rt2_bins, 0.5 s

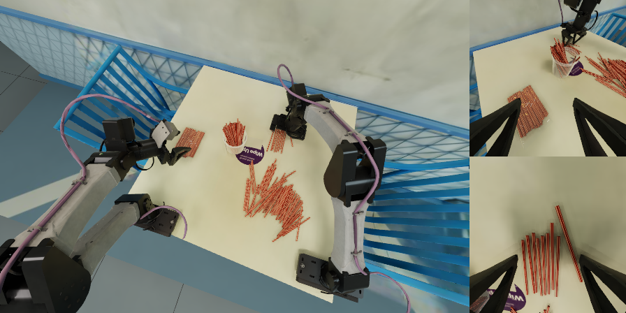R 472 -77 19, 13 12 -98, -1 -99 -12, 90. L 255 268 149, 67 -54 -51, -62 -79 2, 74. Camera 40 12 699, 36 11 -93, 29 -96 0

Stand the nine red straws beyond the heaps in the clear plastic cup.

0 130 134 121 110 127 128 0 128 128 128 128 128 128 43
